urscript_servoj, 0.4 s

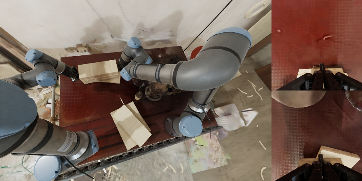R joints -53 -119 -107 -31 108 126, 537 -32 35, -1 36 -93, -100 -4 0, 0. L joints -75 -109 -119 -48 69 -76, 524 273 32, 2 -37 -93, 100 5 0, 0. Camera 97 5 776, 30 -18 -94, -22 -97 11
servoj([-0.9324, -2.0773, -1.8713, -0.5429, 1.8788, 2.1968]) # right
rq_move(254) # right
servoj([-1.3006, -1.8952, -2.0691, -0.8384, 1.2016, -1.3344]) # left
rq_move(255) # left

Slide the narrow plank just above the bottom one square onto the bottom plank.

servoj([-0.9011, -2.0241, -1.9798, -0.4352, 1.8489, 2.3555]) # right
rq_move(255) # right
servoj([-1.3311, -1.9389, -1.9850, -0.9212, 1.2057, -1.2283]) # left
